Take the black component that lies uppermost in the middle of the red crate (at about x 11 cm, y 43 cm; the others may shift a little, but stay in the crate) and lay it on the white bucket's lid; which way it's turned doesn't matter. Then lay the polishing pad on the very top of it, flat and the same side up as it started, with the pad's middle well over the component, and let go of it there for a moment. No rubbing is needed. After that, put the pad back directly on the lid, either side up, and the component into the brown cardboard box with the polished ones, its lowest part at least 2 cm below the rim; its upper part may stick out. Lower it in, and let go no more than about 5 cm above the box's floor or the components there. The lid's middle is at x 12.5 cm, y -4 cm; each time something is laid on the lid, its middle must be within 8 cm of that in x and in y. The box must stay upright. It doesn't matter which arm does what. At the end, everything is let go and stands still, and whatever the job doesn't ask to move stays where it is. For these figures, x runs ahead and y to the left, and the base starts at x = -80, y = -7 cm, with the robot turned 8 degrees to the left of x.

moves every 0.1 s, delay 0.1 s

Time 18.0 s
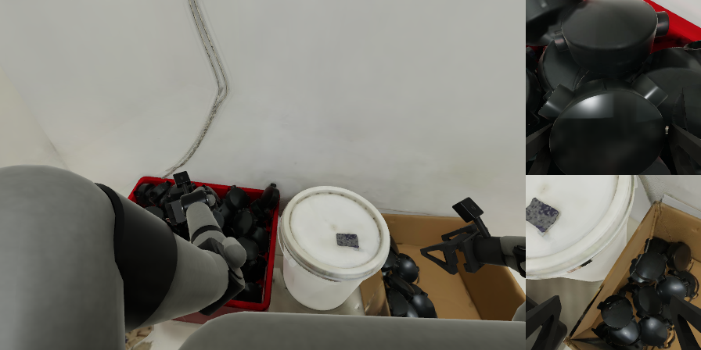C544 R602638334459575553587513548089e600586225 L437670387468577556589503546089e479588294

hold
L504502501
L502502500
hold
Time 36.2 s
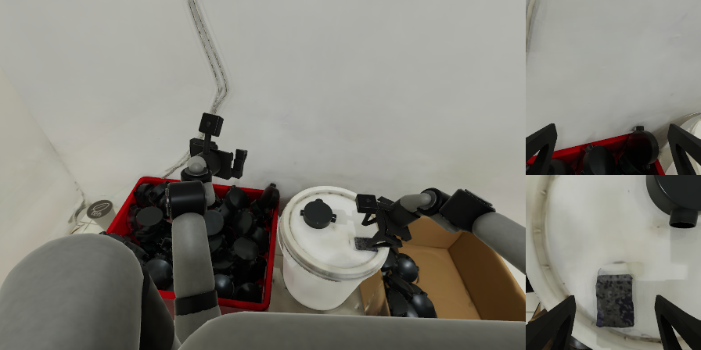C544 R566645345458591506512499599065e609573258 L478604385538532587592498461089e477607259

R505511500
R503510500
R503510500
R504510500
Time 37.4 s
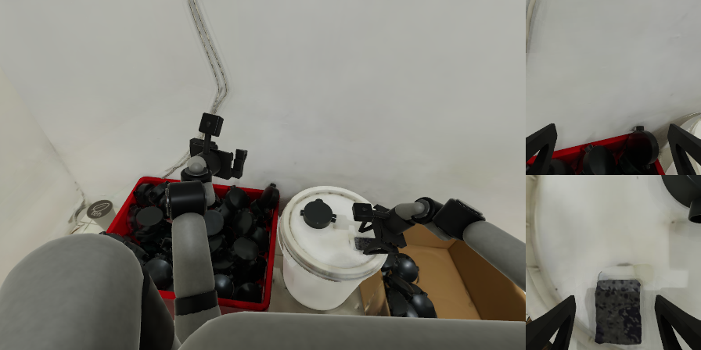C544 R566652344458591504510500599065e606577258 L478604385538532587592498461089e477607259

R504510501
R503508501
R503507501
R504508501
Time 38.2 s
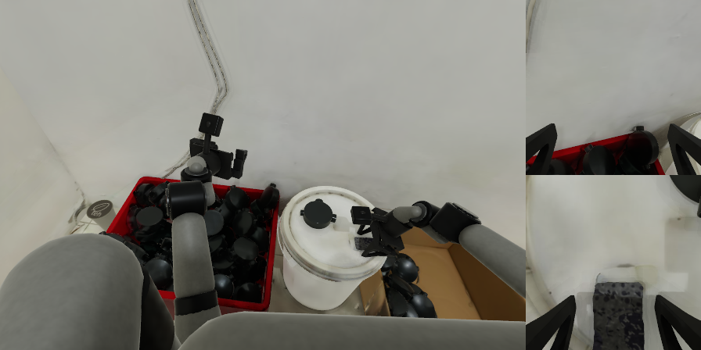C544 R566655344458590504510500599065e605578258 L478604385538532587592498461089e477607259

R500500500
hold
R502502501
R502502500
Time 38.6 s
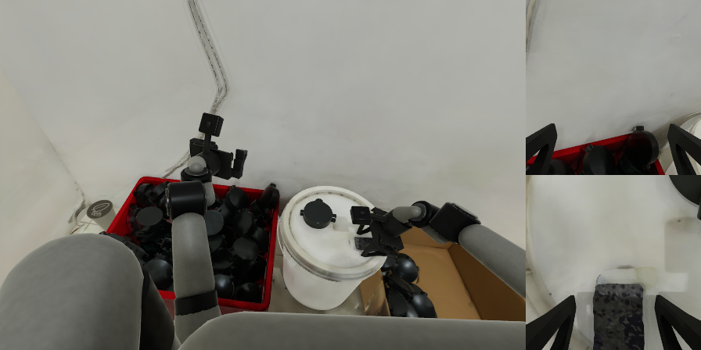C544 R566655344458590504510500600065e605578259 L478604385538532587592498461089e477607259

R503502500
R501502500
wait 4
R501501500500500500463
R501501500500500500463
R500501500500500500478
R500501500500500500493
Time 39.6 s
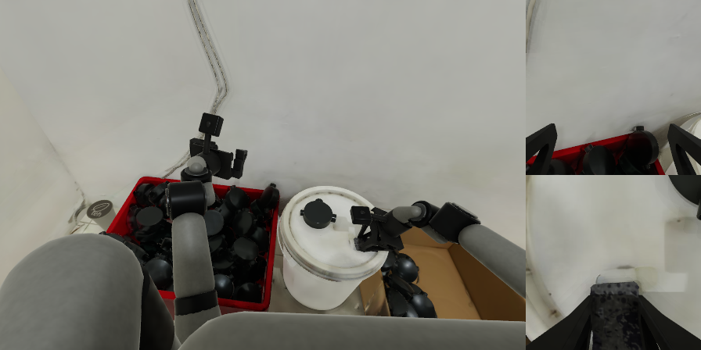C544 R566655344458590504510500599035e605578259 L478604385538532587592498461089e477607259

R500501500500500500494
R500501500500500500494
R500501500500500500494
R499491500500502500504
R498480501500505500500
R493470505501507500500
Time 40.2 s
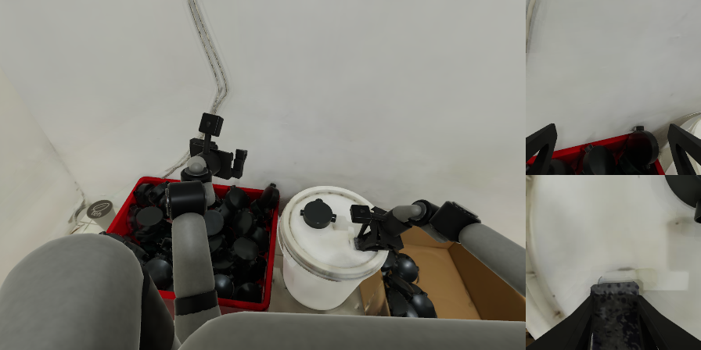C544 R565652344457590505512501599034e606577258 L478604385538532587592498461089e477607259

R491467510501510499500
R477479519501510499500
R468490528501510499500
R459495534502510500500
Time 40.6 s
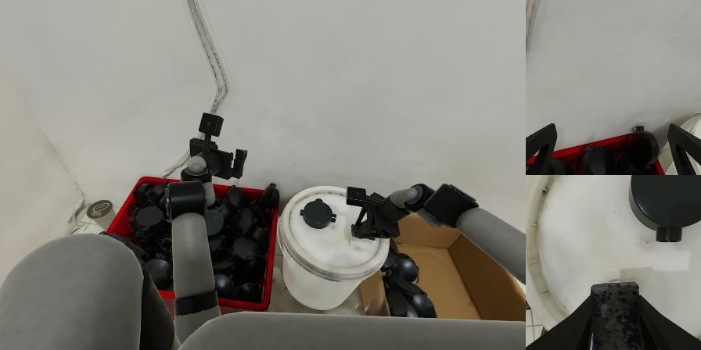C544 R556643350460591510527502596034e604577262 L478604385538532587592498461089e477607259

R461496535502511500500
R462495536502511500500
R461495535502511500500
R469496528502508500500
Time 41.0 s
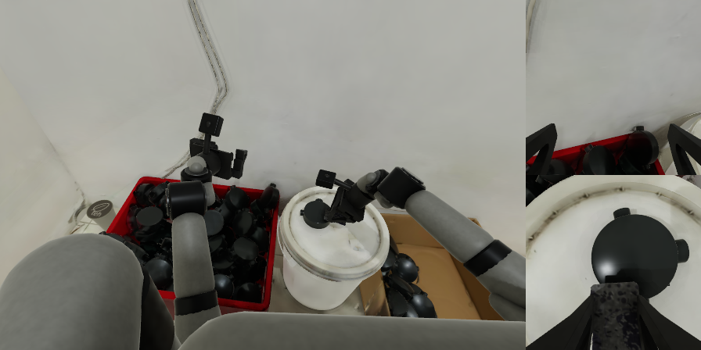C544 R544642361462591515540501591034e593583272 L478604385538532587592498461089e477607259

R477496521502506500500
R491498512502503500500
R500501506
R503502503
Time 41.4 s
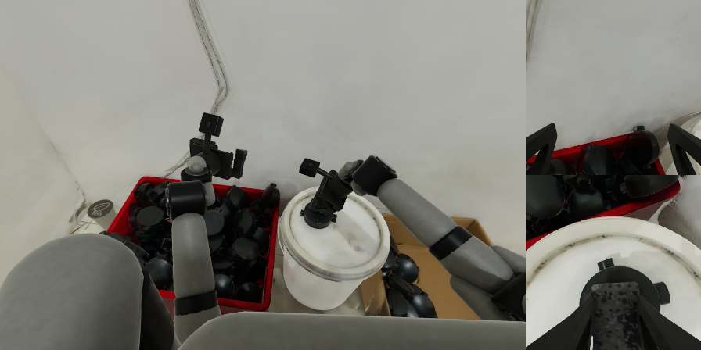C544 R536641367462591519546500589034e586584278 L478604385538532587592498461089e477607259

R502502502
R502502502
R502502502
R502502502
R501502502
R501501501
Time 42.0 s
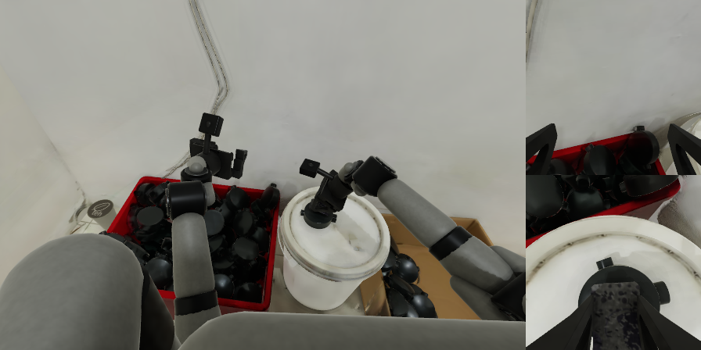C544 R536641367463591519546500589034e586584278 L478604385538532587592498461089e477607259

hold
hold
R500500500500500500490
R500504501
R500508501500500499504
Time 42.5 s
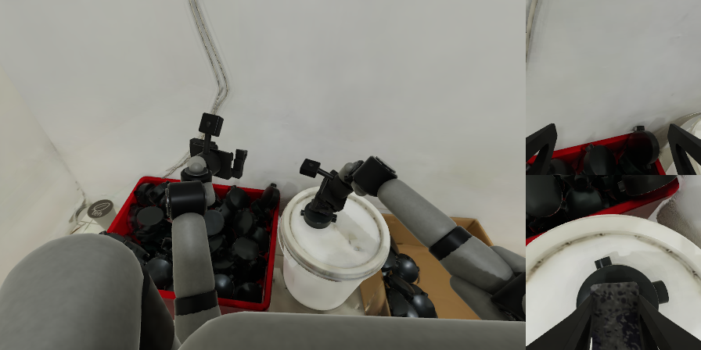C544 R536641368463591520546500589035e585585279 L478604385538532587592498461089e477607259

R499510501
R498509501
R498509500
R499509499
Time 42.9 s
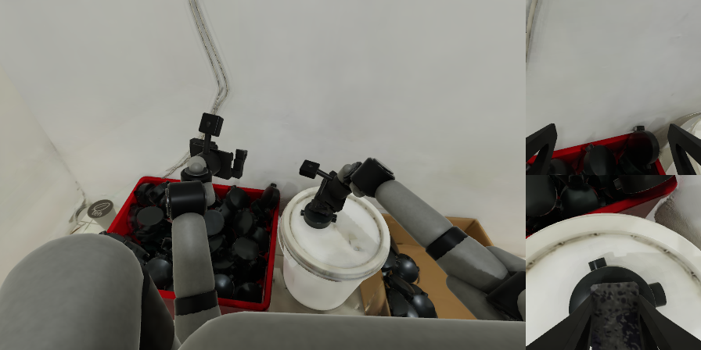C544 R536643369464591520547499588035e584585279 L478604385538532587592498461089e477607259

R499507499499500500530
R499505498499500501530
R499503498499500501520
R499503498
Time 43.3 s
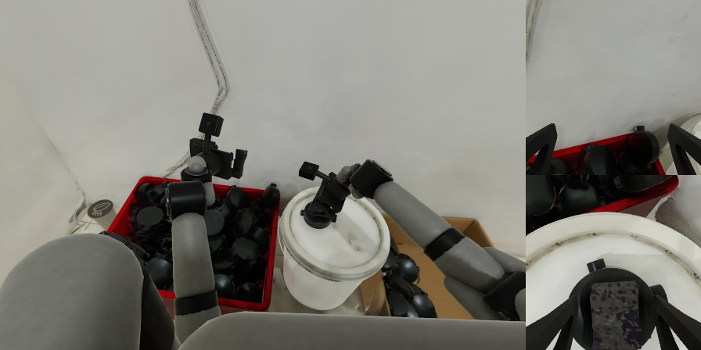C544 R536645369464591520547499588062e584585279 L478604385538532587592498461089e477607259

R499503498
R499503498
R499502498
R500502499
R499502499
hold
R500502499
R500502499
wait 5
R500501500500500500464
R500501500500500499464
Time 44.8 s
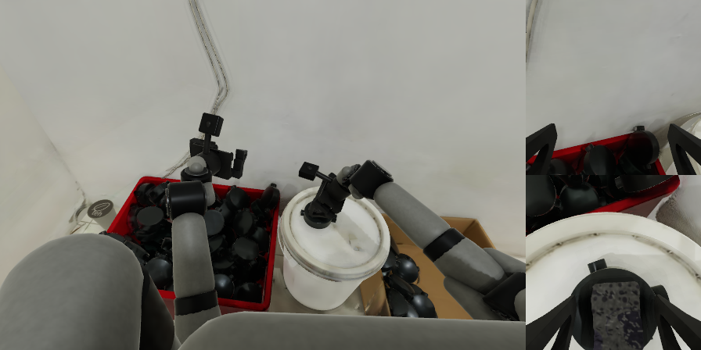C544 R536645369463591520547499588050e584585279 L478604385538532587592498461089e477607259

R500501500500500500478
R501501501501500500493
R501501501501500500494
R500501500500500500494
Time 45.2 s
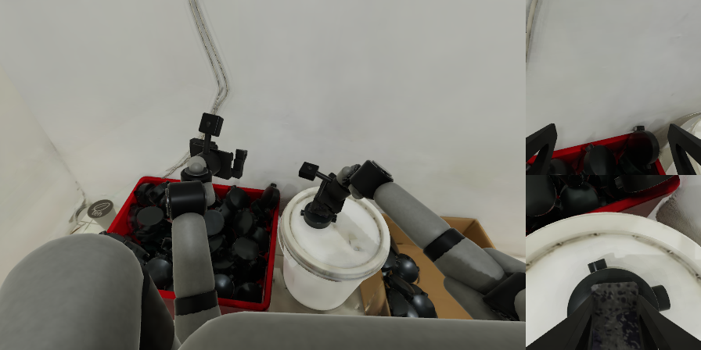C544 R536645369463591520547500588034e584586278 L478604385538532587592498461089e477607259

R499501500500500500494
R501494498500501500504
R503486498
R513488489501507500500
R525496480500513500500
R525504480499512499500
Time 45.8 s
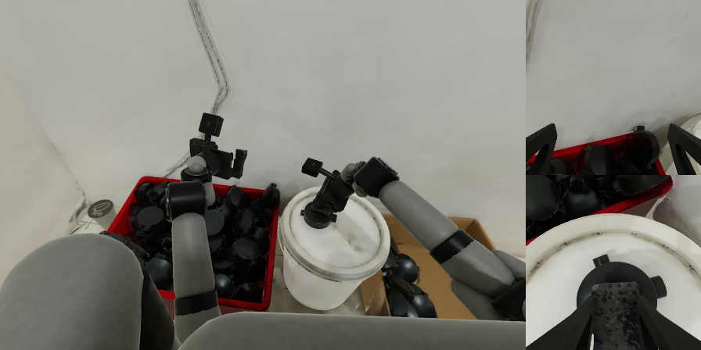C544 R539640366464590523553499585034e586586276 L478604385538532587592498461089e477607259

R524507477499511499500
R525501478501513500500
R523502482500511499500
R521510479499511500500
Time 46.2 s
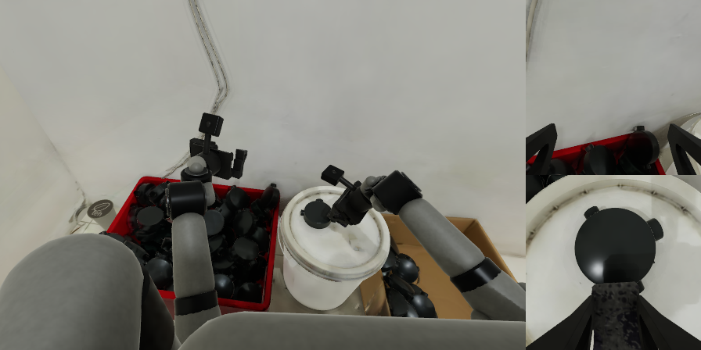C544 R550641357470591529568499573034e589591264 L478604385538532587592498461089e477607259

R520509481500511500500
R518510484500509499500
R507515490499504500500
R502515498
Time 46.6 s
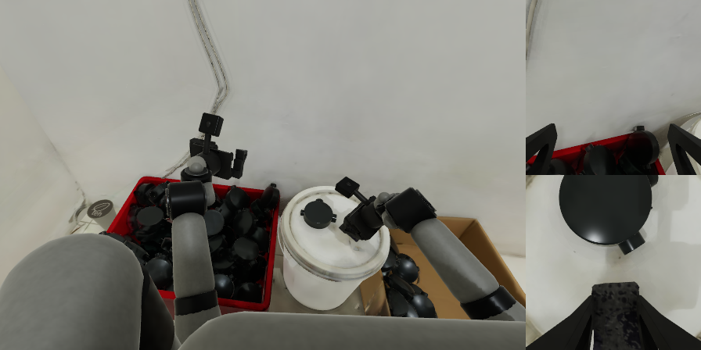C544 R556645350473591532576500565034e589594256 L478604385538532587592498461089e477607259

R502515501
R501511501
R501509501
R501508502
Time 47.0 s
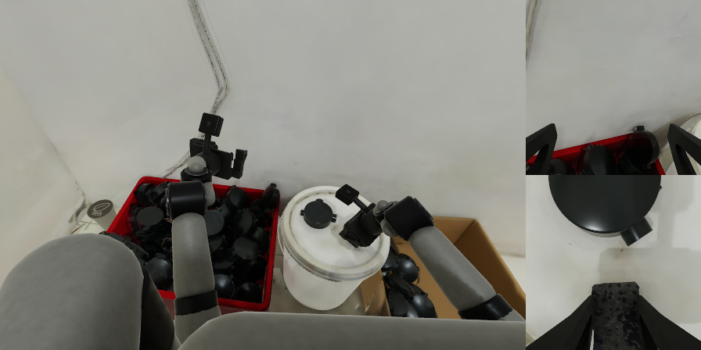C544 R556650350473591531576500565034e588595255 L478604385538532587592498461089e477607259

R501509501
R501509501
R501508503
R501509502
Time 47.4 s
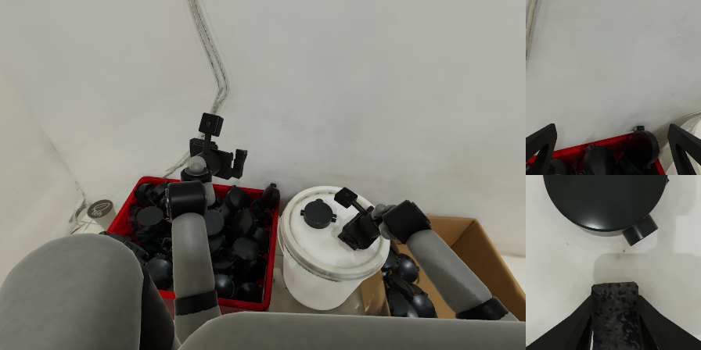C544 R556653350473591531576501565034e587596254 L478604385538532587592498461089e477607259

R501506502
R501503502
R502502502
R502502502
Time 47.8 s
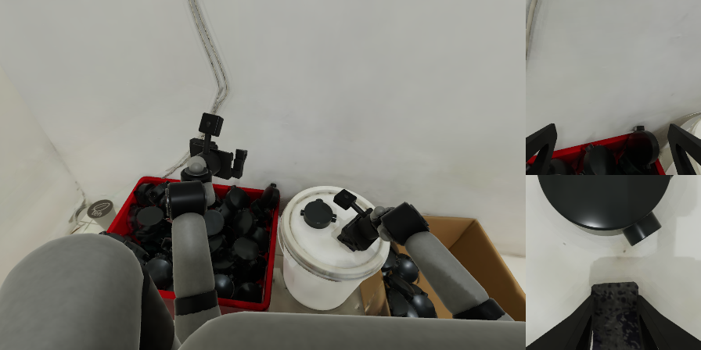C544 R556654350473591531576501565034e586597254 L478604385538532587592498461089e477607259

R502502502
R502502501
R501502501
R501502500
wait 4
R501501500500500500526
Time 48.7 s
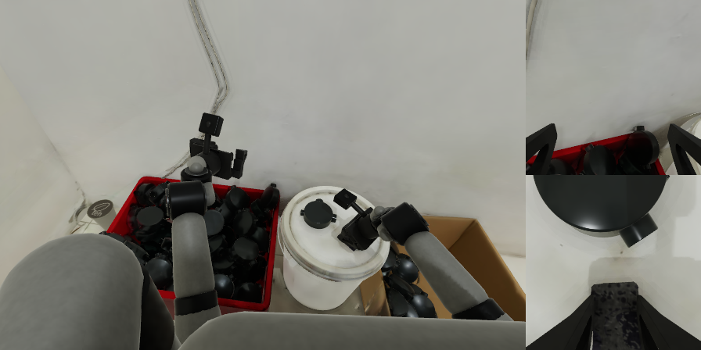C544 R556654350473591532576500565034e586597254 L478604385538532587592498461089e477607259

R501501500500500500526
R500500500501500500517
hold
hold
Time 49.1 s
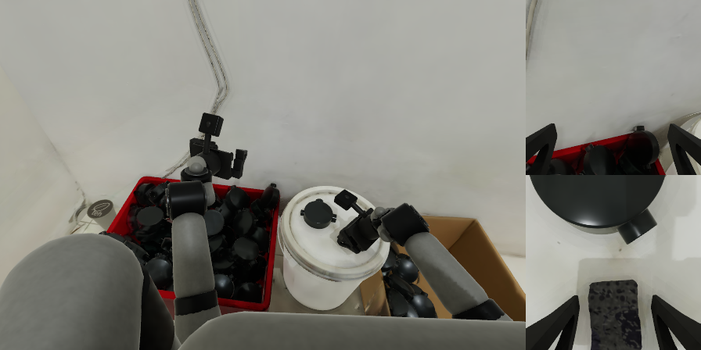C544 R557655350474591532577500564059e586597254 L478604385538532587592498461089e477607259

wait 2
R499488500500501500500
R500476500
R493468505499504499507
R487466511498506499507
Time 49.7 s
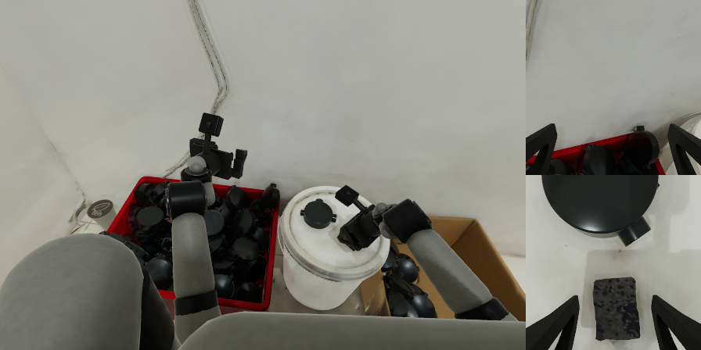C544 R557648350476592532579499561062e585596257 L478604385538532587592498461089e477607259

R470479524499508499521
R459492536499510499518
R463502528498508500516
R474499520499505500508
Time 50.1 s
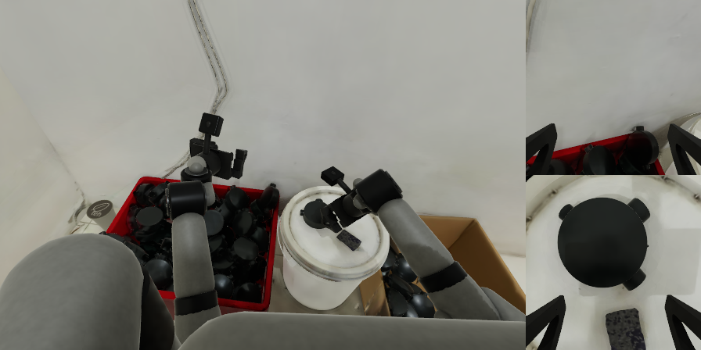C544 R545643359480593532585500553083e578596267 L478604385537532587592498461089e477607259

R489499511500503499505
R497502503
R499502500
R501502499
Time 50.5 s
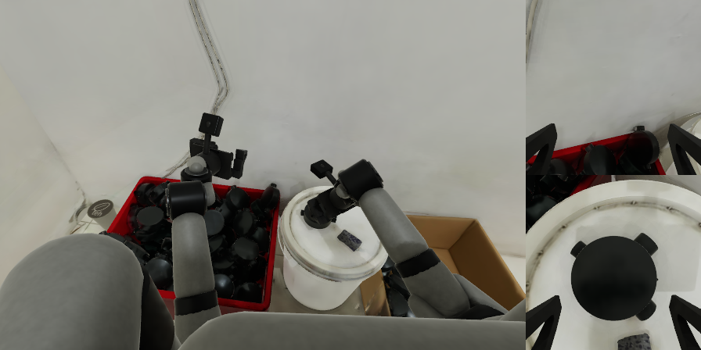C544 R541642364482592533587499550089e572596272 L478604385538532587592498461089e477607259

R500503499
R500503499
R500502499
hold
hold
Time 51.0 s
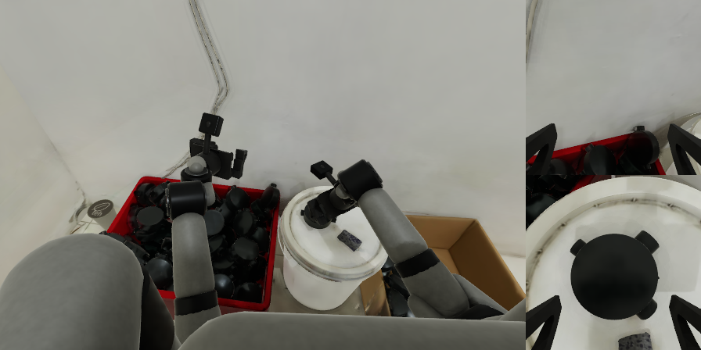C544 R541643363482593533587499550089e572596272 L478604385538532587592498461089e477607259

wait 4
R499504501
R499506502
R498507502499500501500
R498507504
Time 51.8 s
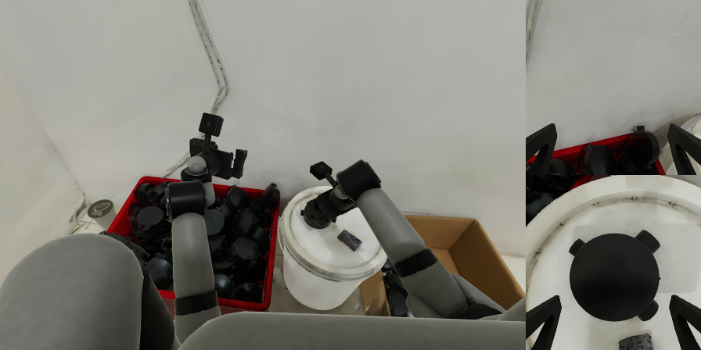C544 R541644363483593532587499549089e571596273 L478604385538532587592498461089e477607259

R497506503
R498506504
R498507504
R499507503
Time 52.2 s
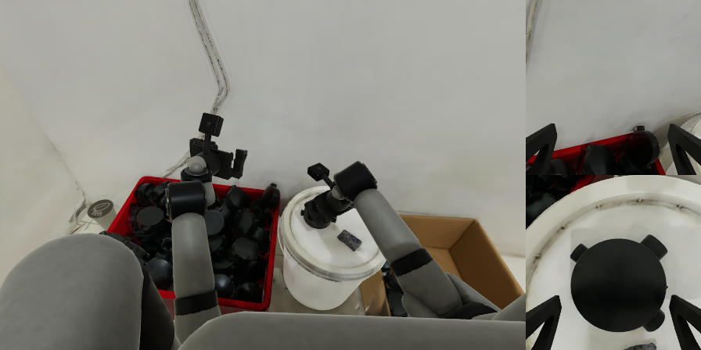C544 R540646364482593531587500550089e570597273 L478604385538532587592498461089e477607259

R499506503
R500508504
R500507503
R499507502
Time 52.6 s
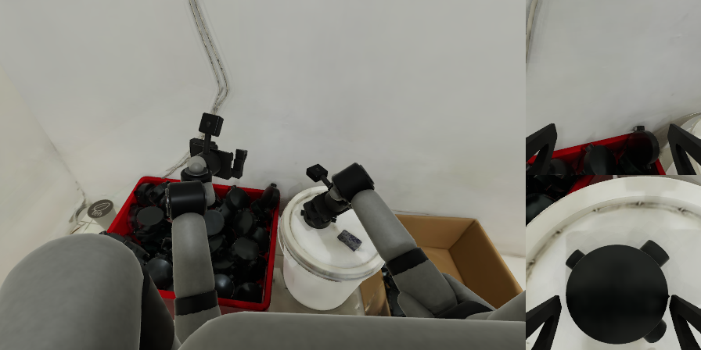C544 R539648365482593531587500550089e568597274 L478604385538532587592498461089e477607259

R499508503
R500509502
R499509501
R499509502
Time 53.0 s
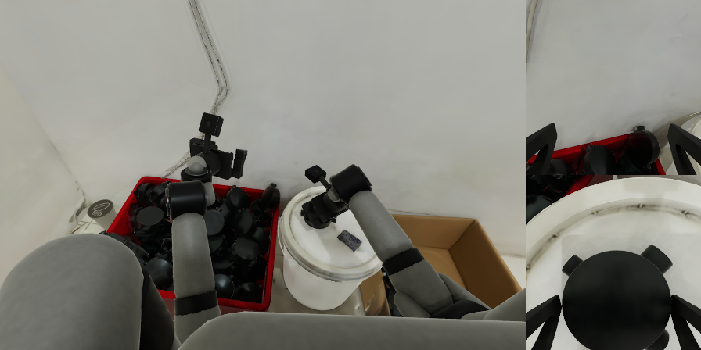C544 R539650366482593532587500550089e567597274 L478604385538532587592498461089e477607259

R499508502
R500506500
R500503500
R501503500
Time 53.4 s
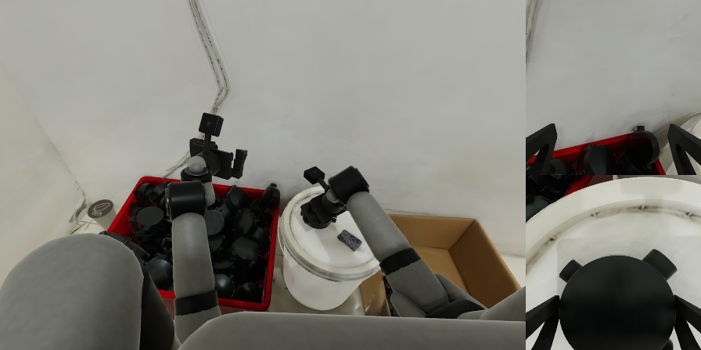C544 R539652367482593532587500550089e566597275 L478604385538532587592498461089e477607259

R501503500
R501503500
R500503499
R500502500
hold
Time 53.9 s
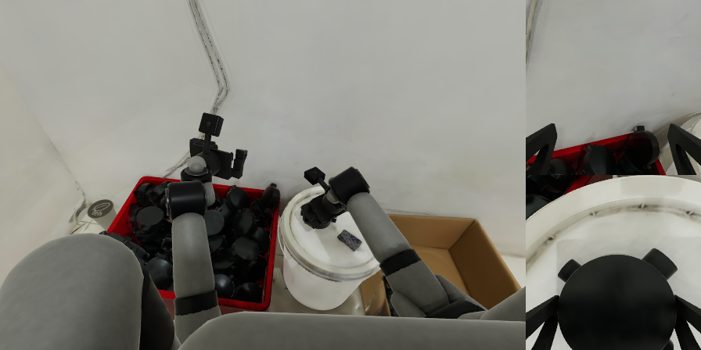C544 R539652367482593532587500550089e566597274 L478604385538532587592498461089e477607259

hold
R500501500500501500471
R500501500500501500471
R500502499500501500483
R501502499500500500483
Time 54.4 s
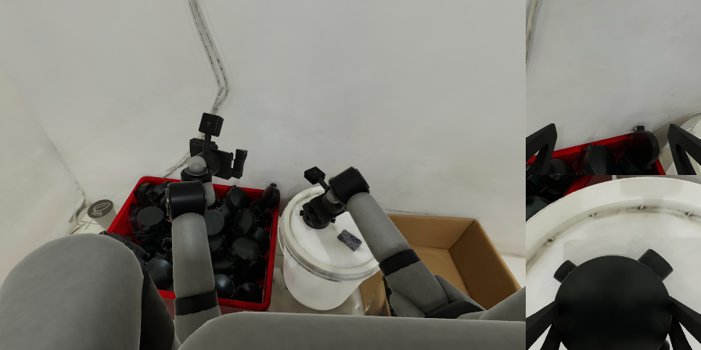C544 R539652367482593532587500549078e566597274 L478604385538532587592498461089e477607259

R500501499500500500483
R502491499
R503480499
R505472500
R503470502
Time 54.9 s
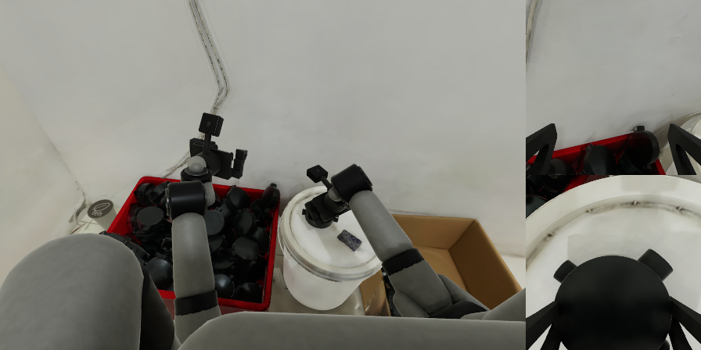C544 R540648366483593532588500548077e567597274 L478604385538532587592498461089e477607259

R501481502
R499492501
R498499499
R497499499
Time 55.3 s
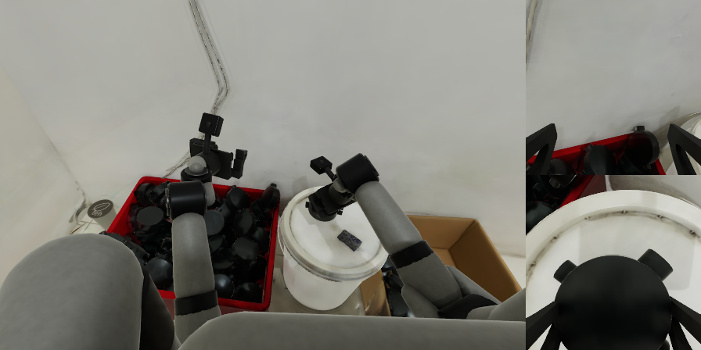C544 R542642367483593533588499548077e570595276 L478604385538532587592498461089e477607259

R497499499
R497499499
hold
hold
hold
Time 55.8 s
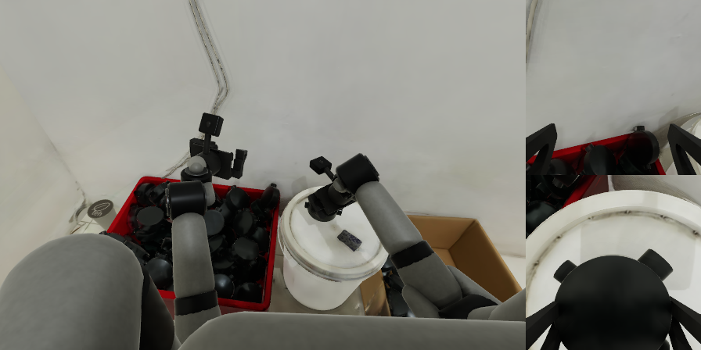C544 R541642367482593533587500549077e571595274 L478604385538532587592498461089e477607259

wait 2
R513500497501502500490
R527500493501503501490
R545504487502505501490
R553509482502506500490
R554509481502506500490
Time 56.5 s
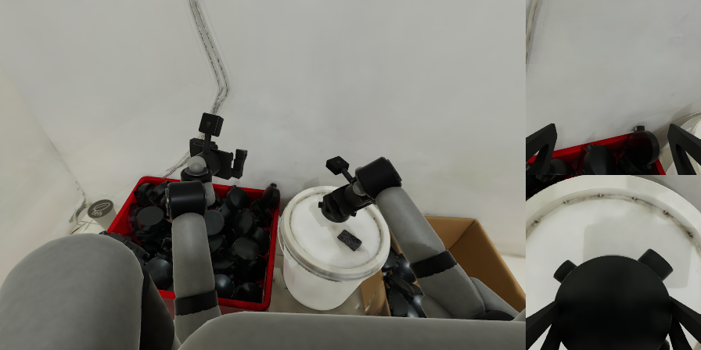C544 R553640364483591537590499544077e576596269 L478604385538532587592498461089e477607259

R552508481502506501490
R553506482502506501490
R551507481502506501490
R551507481502505501490
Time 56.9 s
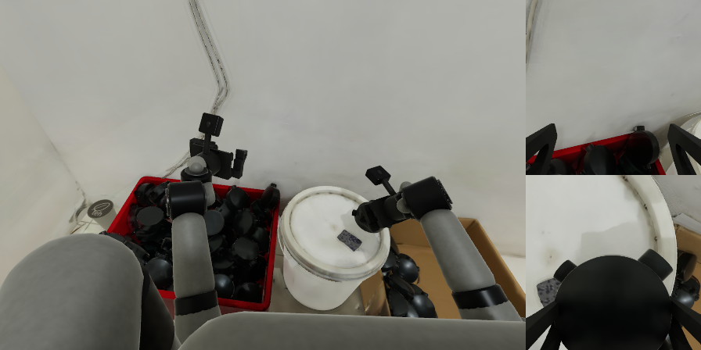C544 R575641356485590542594499535077e582599256 L478604385538532587592498461089e477607259

R551507481502505501490
R551508481502506500490
R550509482502506501490
R549514481501507501490
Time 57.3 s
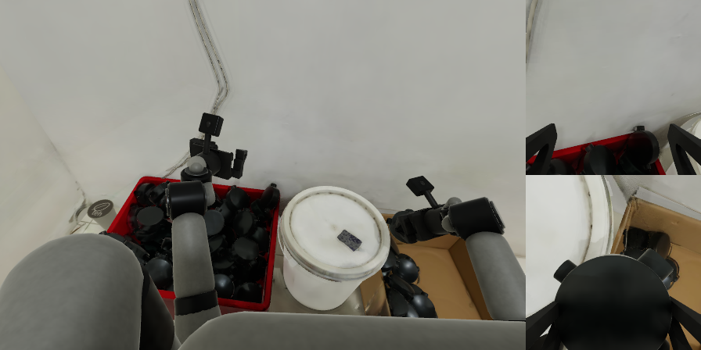C544 R596641349488588547596499527077e585599246 L478604385538532587592498461089e477607259

R551520481499508500490
R548526480498508501490e503500490
R547527481498509501490e503500494
R549530481497510499490
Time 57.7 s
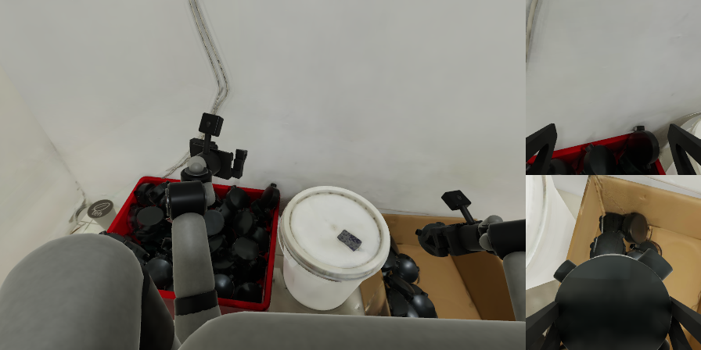C544 R615647342491587548598501517077e585599242 L478604385538532587592498461089e477607259

R549533481496510498490
R545536483496510499490
R545534487497511499490
R543535487496511499490
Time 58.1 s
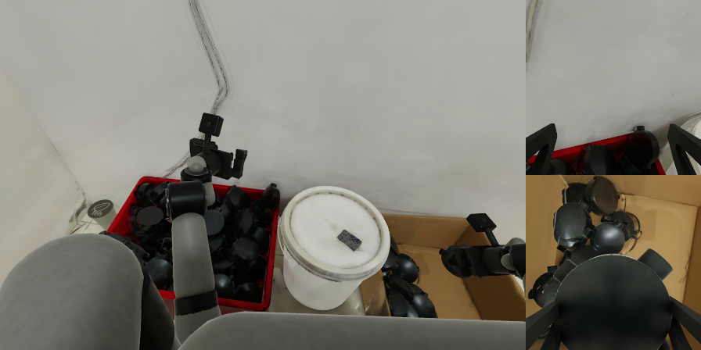C544 R633661334498590543600500504077e586599244 L478604385538532587592498461089e477607259

R542536486496511498490
R542535487496511498490
R542535487496511498490
R532526491497508498490
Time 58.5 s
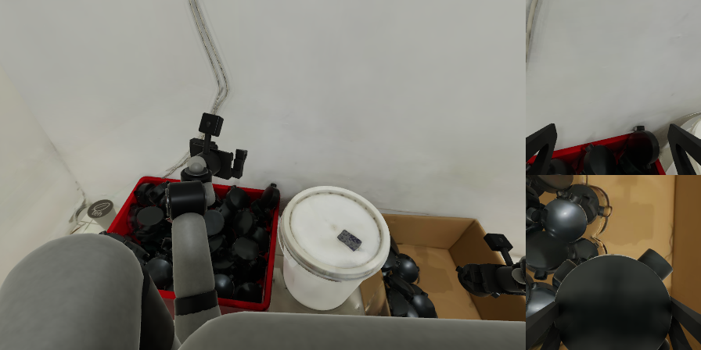C544 R651677326505593536599499488077e589595255 L478604385538532587592498461089e477607259

R522516496498505499490
R512506500
R505502501
R504501499
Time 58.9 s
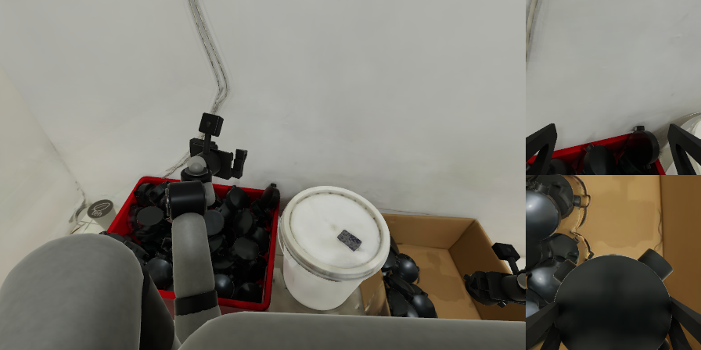C544 R655682325505594534599500483077e591591263 L478604385538532587592498461089e477607259

R504502499
R503502499
R503502497
R502503497
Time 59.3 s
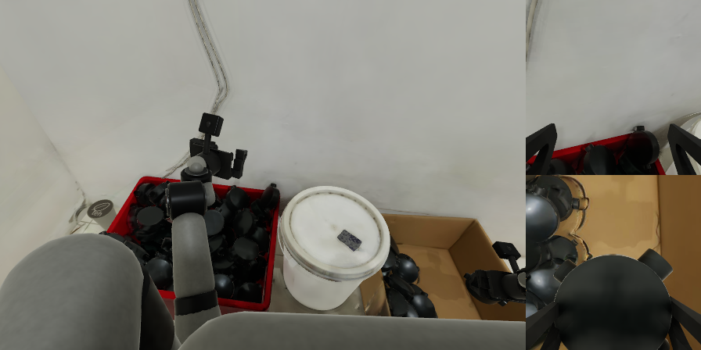C544 R656681326506594535599500483077e591591264 L478604385538532587592498461089e477607259

R501503497
R501502499
hold
R500502499
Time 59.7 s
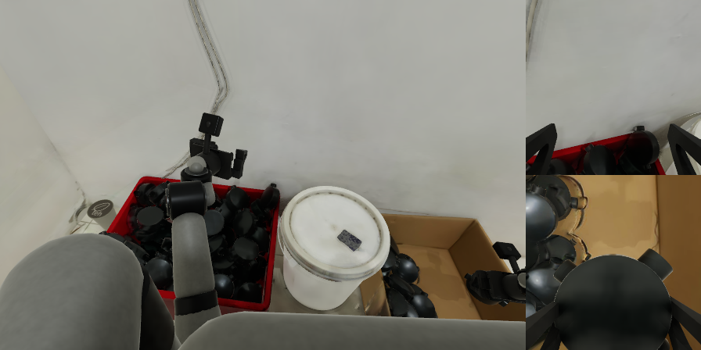C544 R656681325507594534599499483077e591591264 L478604385538532587592498461089e477607259

hold
hold
R500508501e500508500 L500508500e500508499
R500515501e500515500 L500515500e500515499
R500520500e500521500 L500520500e500520499
